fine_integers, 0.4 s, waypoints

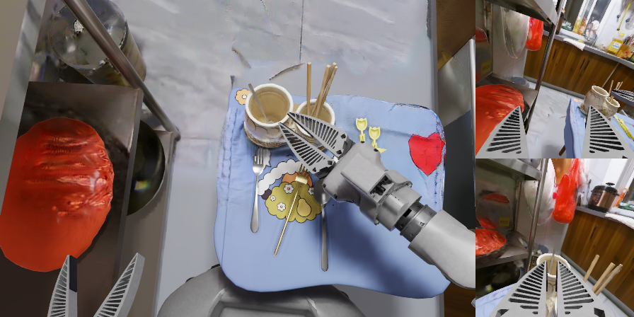R 591 -22 193, 62 73 -27, 78 -59 20, 16. L 333 257 230, 92 -1 -38, 11 -95 30, 119. Camera 374 3 857, 22 9 -97, 9 -99 -7
59105,-2153,19276,-19180,-11399,-16033,1634,33256,25726,23003,24337,3890,16257,11908

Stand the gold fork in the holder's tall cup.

55445,-4661,19566,-19607,-16375,-15602,1690,33256,25726,23003,24337,3890,16257,11909
